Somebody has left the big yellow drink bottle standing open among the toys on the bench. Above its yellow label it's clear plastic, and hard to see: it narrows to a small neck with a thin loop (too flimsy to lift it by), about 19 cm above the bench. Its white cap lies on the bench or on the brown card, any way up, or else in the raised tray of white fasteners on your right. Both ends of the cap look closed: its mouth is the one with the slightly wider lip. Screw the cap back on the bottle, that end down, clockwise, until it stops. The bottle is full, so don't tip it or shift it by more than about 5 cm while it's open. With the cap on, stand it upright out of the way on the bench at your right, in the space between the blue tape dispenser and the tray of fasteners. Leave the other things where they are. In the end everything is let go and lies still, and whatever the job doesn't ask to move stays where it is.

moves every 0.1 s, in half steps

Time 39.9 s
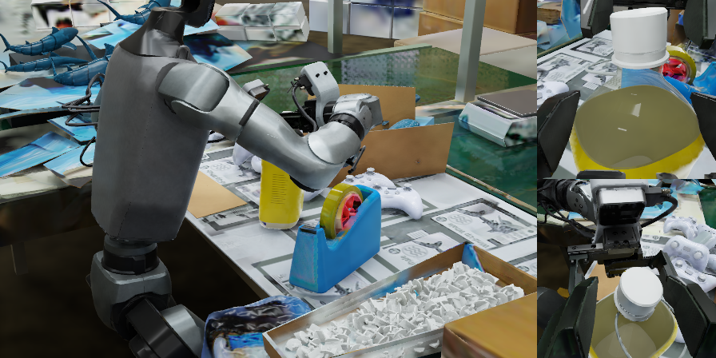C523 R508608576431526568570502571049e519599502 L511618572579511440440498420081e428615599

L505498495502500498460
L504498497502500498460
L502496498502502498460
L501496496502502498460
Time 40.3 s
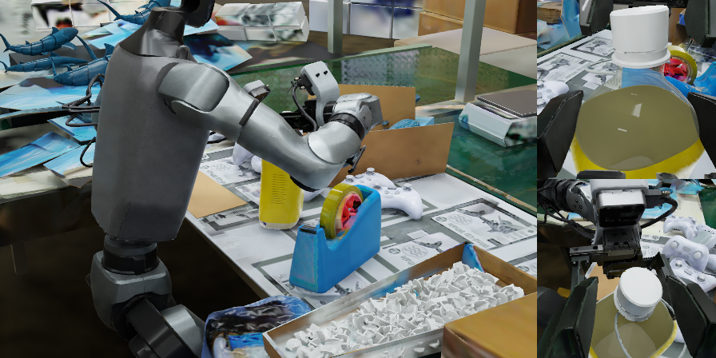C523 R508608576431526568570502571049e519599502 L511619572579511440440498420076e428615598

L504496497502502498460
L504496497
hold
hold
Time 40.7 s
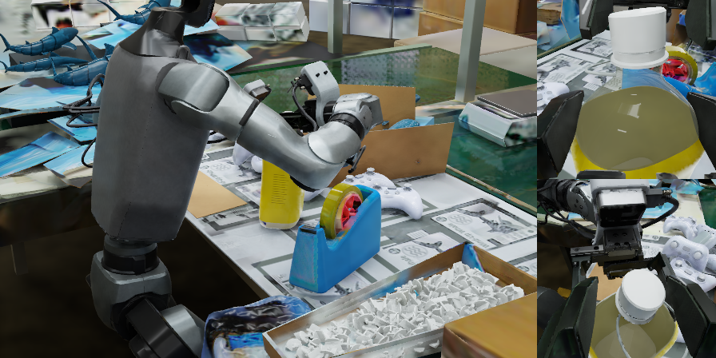C523 R508608576431526568570502571049e519598502 L511618572579511440440499420075e428615599

hold
R502504498508492509494
R502508498515484518494
R504506499513488514488
R504506497505496507488
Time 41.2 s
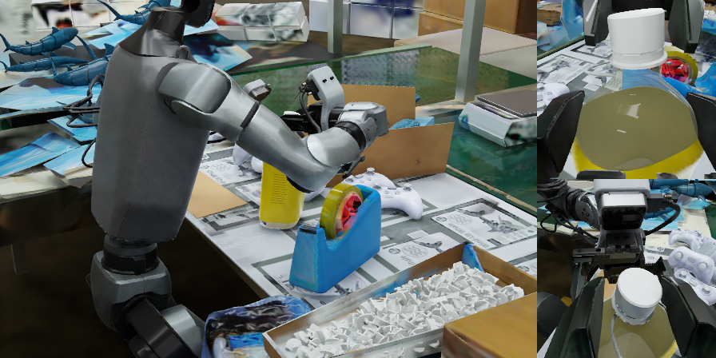C523 R509608576426517565566501575037e519601506 L512618572579511440440499420074e428615599

R501504496500500502488
R498502498500500502488
R498502498500500502488
R498502498500500502488
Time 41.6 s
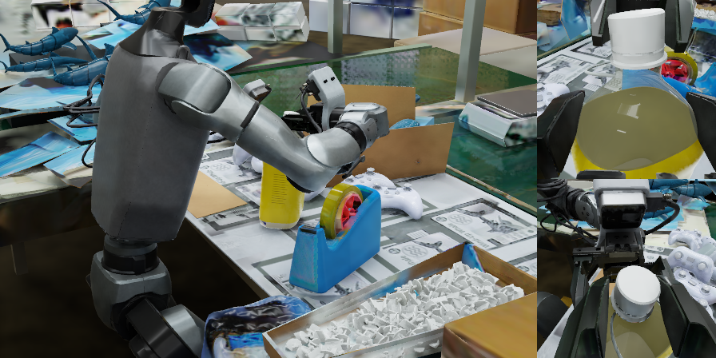C523 R509608576426517565566501575033e519601506 L512618572579511440440499420074e428615599

R498502498500500502494
R498502498500500502494
R496502499500498502494
R494502501500498502504
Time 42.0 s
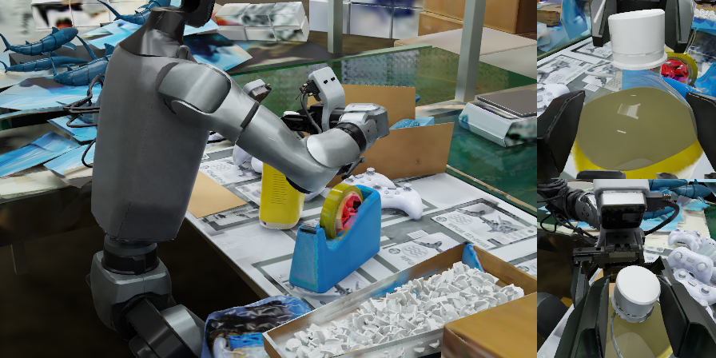C523 R509608576426516565566501575033e518601506 L512618572579511440440499420073e428615599

R494504501495498497500
R494506503490500490500
R492510501487498486500e513476496
R492514501485498484500e514472498
R494516501490498490500
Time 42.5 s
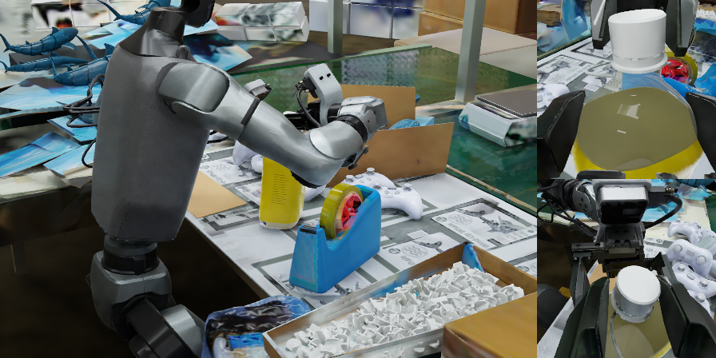C523 R509608576428524565566499575033e520598505 L512618572579511440440499420073e428615599

R496518501493498495500
R496516501494498499500
R496516501494498499500
R496514501492498499500
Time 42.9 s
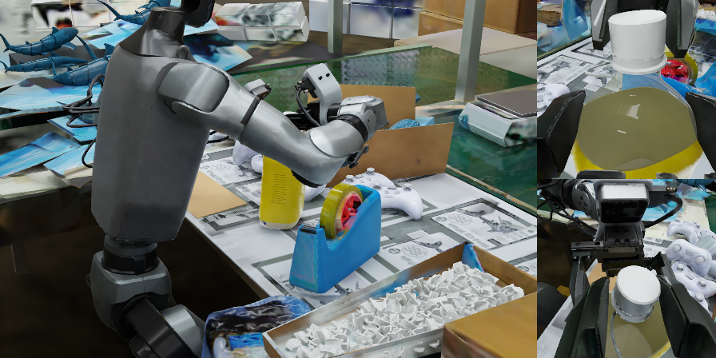C523 R509609576428524565566498575033e520598504 L512618572579511440440499420073e428615599

R496514501492498499500
R496514501492498499500
R496514501494498499500
R496514501494498499500
R496514501494500499500
R496514501492500499500
R496514501492500499500
R496514499492498499500
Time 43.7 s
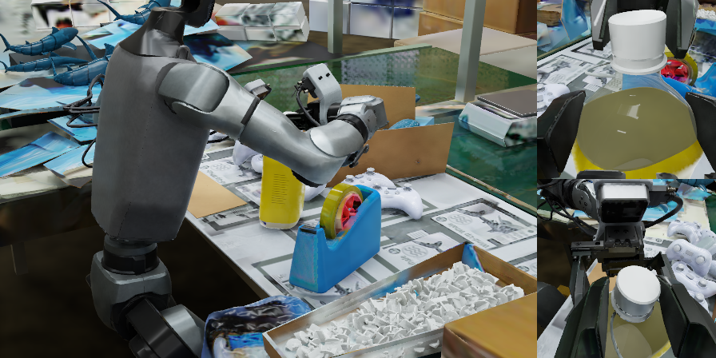C523 R509609576427524564566498575033e520598504 L512618572579511440440499420073e428615599

R496514499494498499500
R496514501494498499500
R498516500494514501500
R500520500494530501500
R498518502494540503500
R500520502492542503500
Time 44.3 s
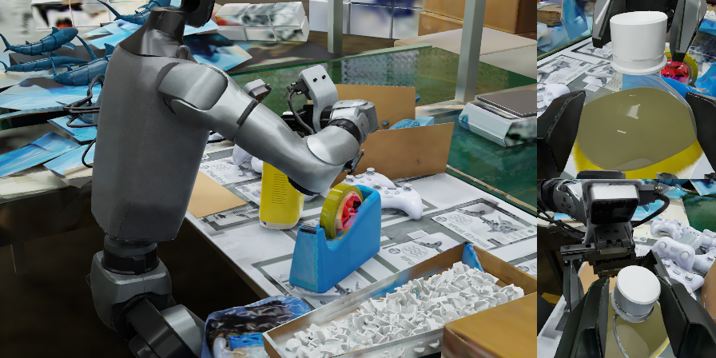C523 R509609576439523576578497563033e518598498 L512618572579511440440499420073e428615599

R500520502490544504500
R500520502490544504500
R500520500490544504500
R500520500490544504500
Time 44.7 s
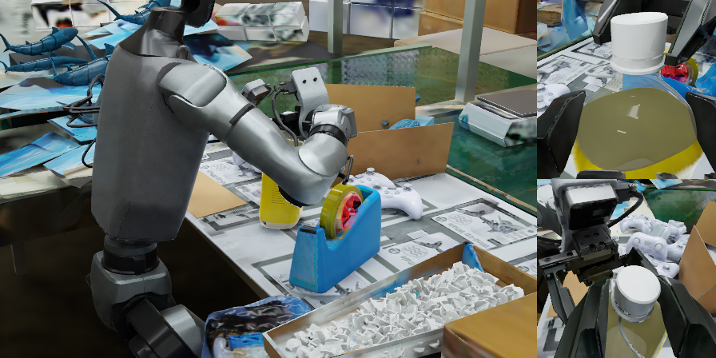C523 R510609577461523589591498540033e515600491 L512618572579511440440499420073e428615599

R500522500490544504500
R500522498492544503500
R500522498492544503500
R499522496490542504500 L498502498
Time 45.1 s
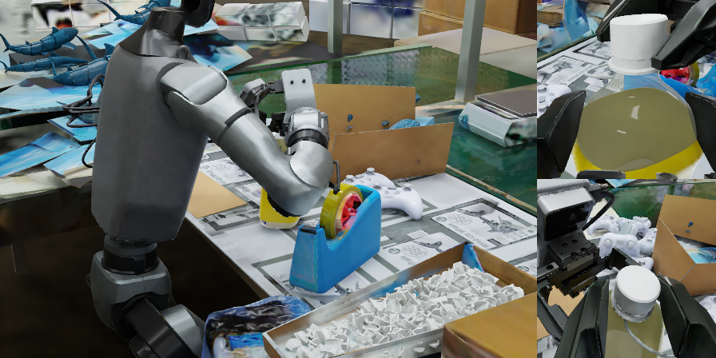C523 R511609577487522597599498513033e512602487 L512618572580511441440500420072e428615599

R499524496490542504500e474534503 L498502498
R499524494490542504500e473538509 L497504496
R501526494490542502500 L497504496
R499524492490542502500 L497504496
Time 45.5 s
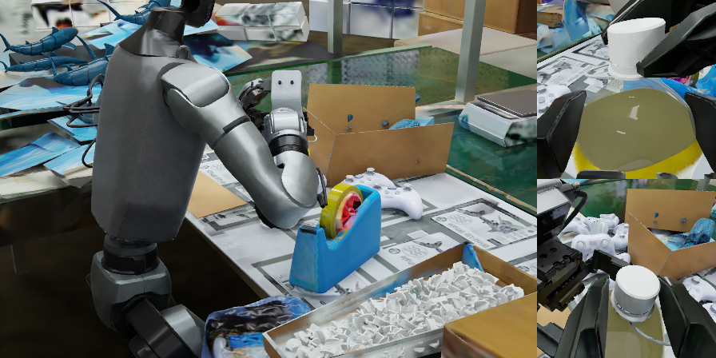C523 R511609577510523597600499490033e508607489 L512618572580510441440500420072e428615599

R499524494492542501500 L498504498
R499522494492542501500
R499522494492542501500
R499524492490542502500
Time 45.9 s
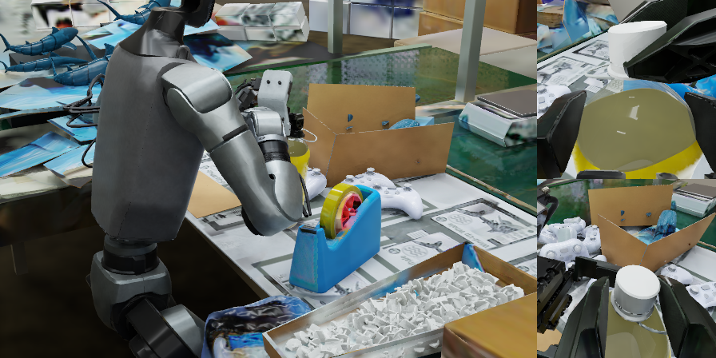C523 R512609577535523591593500464033e504614495 L512618572580510441440500420071e428615599

R497518492490526500500
R495510495490510500500
R493510495492500499521e511494504
R494510499494498499521e510494500
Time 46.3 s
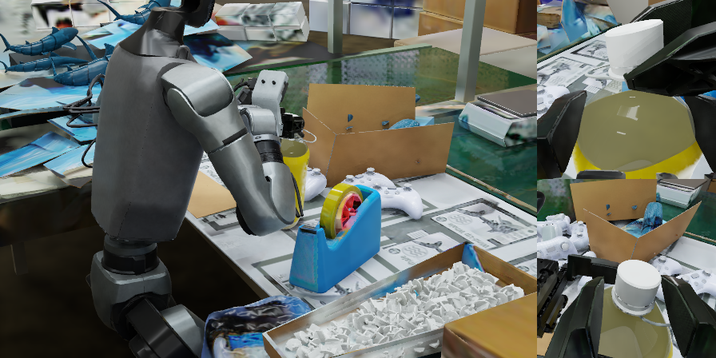C523 R512611576545527585588499453046e502616500 L511618572579510440440500420071e428615598

R494504501498498498513
R496500503
R496498503
R494498503
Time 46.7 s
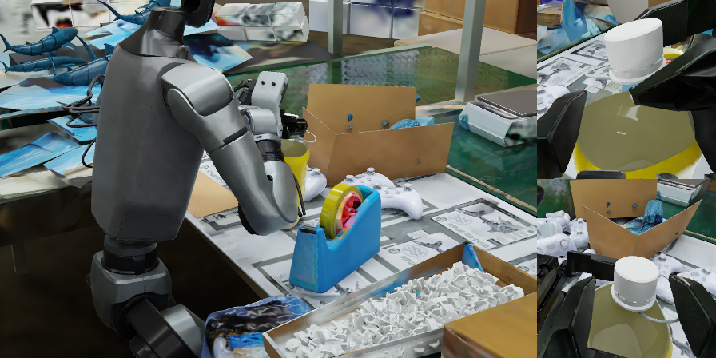C523 R512611576545527585589499454053e503616499 L511618572579510440440500420071e428615598

R496500503
R496498503500484500500
R498494502500470500500
R502490500502460500500
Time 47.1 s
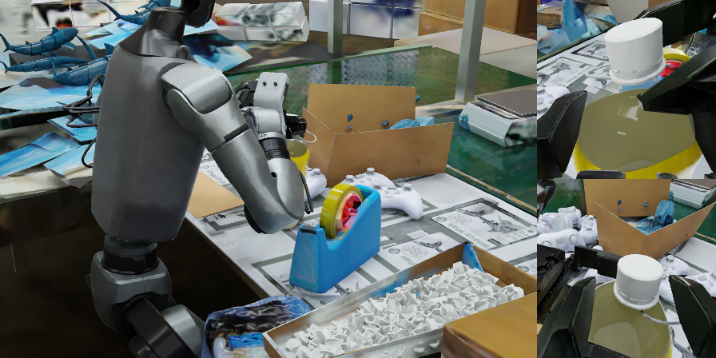C523 R511611576534528590594498465053e505613496 L512618572579510440440500420071e428615598

R498490500502458502500
R500486502504458501500
R502486502504458499500
R506486501504460497500
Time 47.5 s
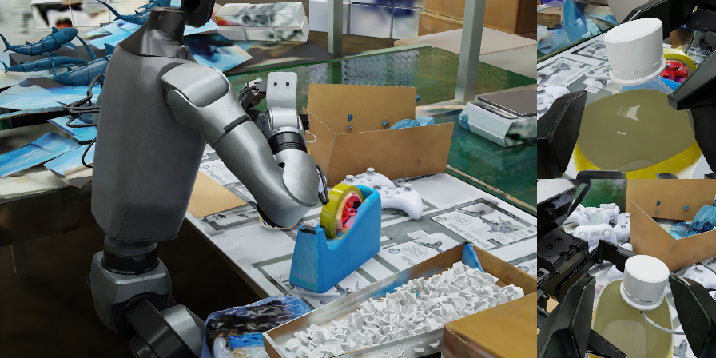C523 R509611576508529595600501492053e509606489 L512618572579510440440500420071e428615598

R506488501504460497500
R506492501504460497500
R508494501504460497500
R508494499502460498500
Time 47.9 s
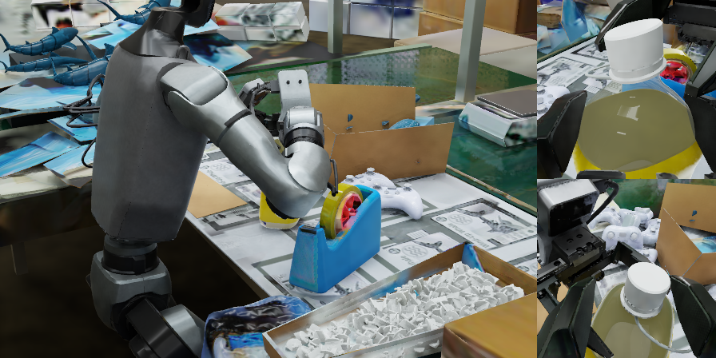C523 R509610577482527595598502518053e512602488 L512618572579510440440500420071e428615598

R508498499500458498500
R508498497500460498500
R510500496502460498500
R508500497502460498500
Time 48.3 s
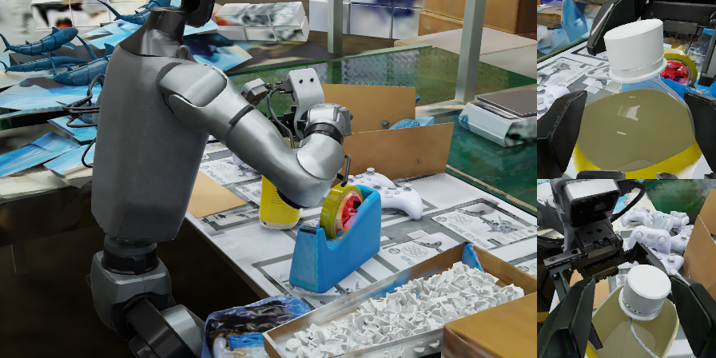C523 R508610576457526586590502544053e516600492 L512618572579510440440500420071e428615598

R508500497502460498500
R508498497502460498500
R508498497502460498500
R510498496500460498500
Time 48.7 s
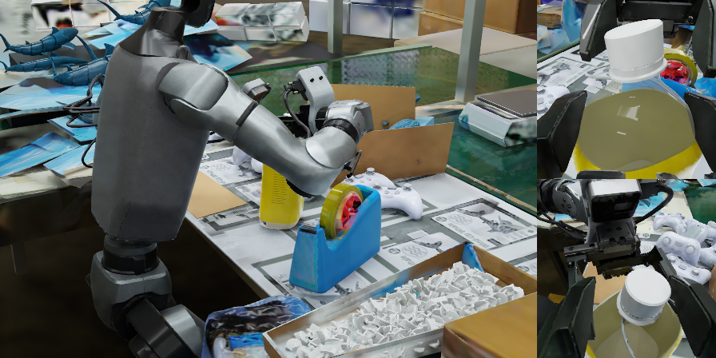C523 R507610576435525572575502567053e519599500 L512618572579510440440500420071e428615598

R510498496500460498500
R511498496500476498500
R511500496502490498500
R510496498
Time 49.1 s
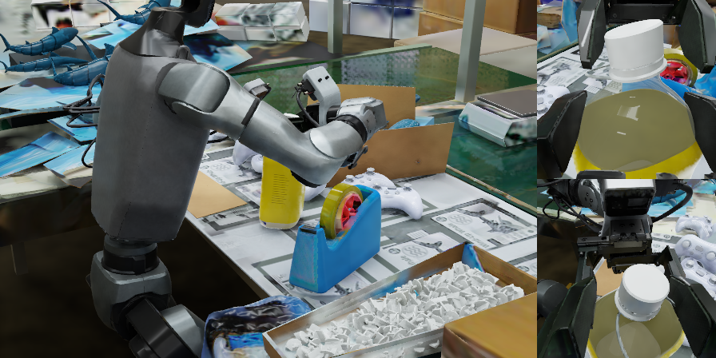C523 R508610575425525561564503577053e520598506 L512618572579510440440500420071e428615598

R508494501
R507492503
R507490503
R507492503
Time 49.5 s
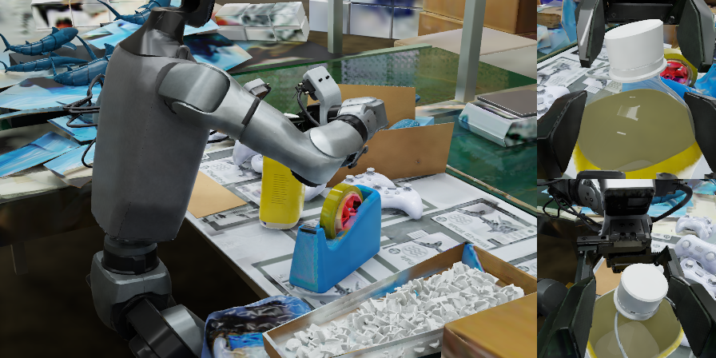C523 R508610576425526561563502577053e520598506 L512618572579510440440500420071e428615598

R504494501
R504496499
hold
hold
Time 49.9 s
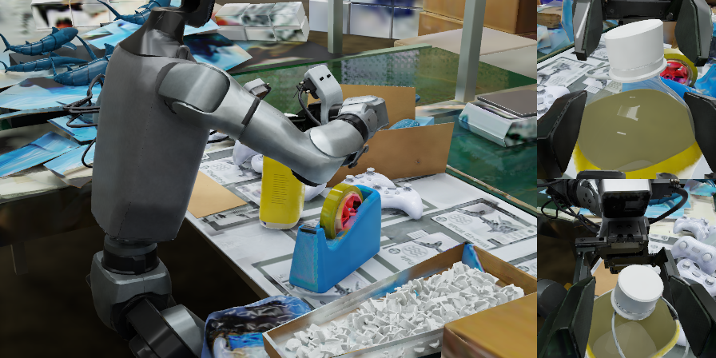C523 R509609576425525562564501577053e520598506 L512618572579510440440500420070e428615598

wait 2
R498502500498500500492
R498504498500500500492
R498504498500500500484
R498504498500500500484
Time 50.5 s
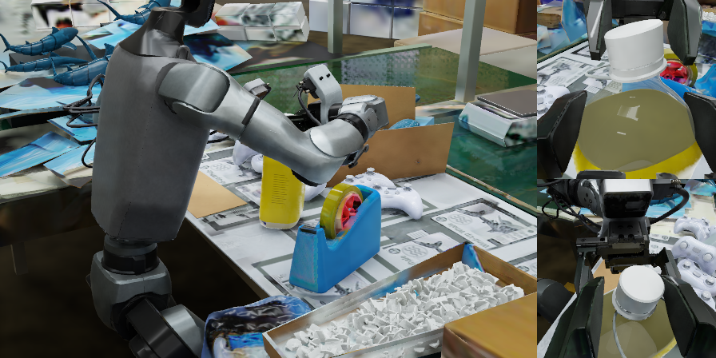C523 R508609576426526562564501577037e520598506 L512618572579510440440500420070e428615598

R498504498500500500484
R498504498498500500484
R498504498498500502484
R498504498498500502492
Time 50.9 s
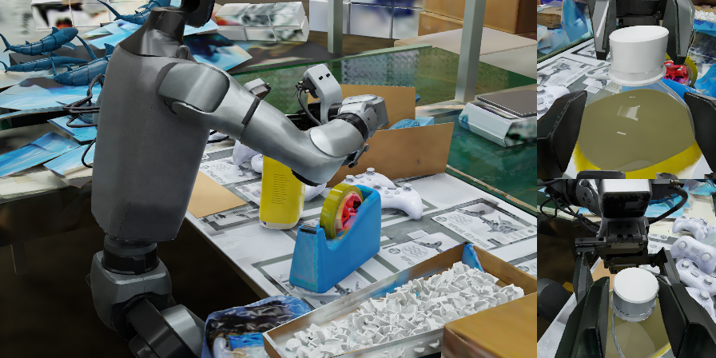C523 R509609576426526562564500577033e520598506 L512618572579510440440500420070e428615598

R500504498498500502492
R498506498498500502492
R495508497
R495512497
R495514495
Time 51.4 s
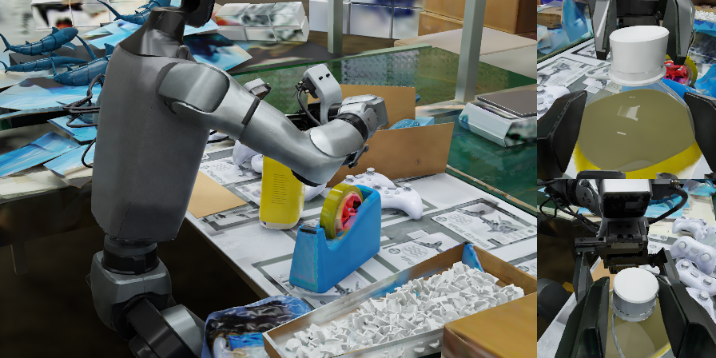C523 R509609576426526562564500577033e520598506 L512618572579510440440500420070e428615598

R497518494e501496492
R497520494e503494493
R497520494
R497518496494500501490
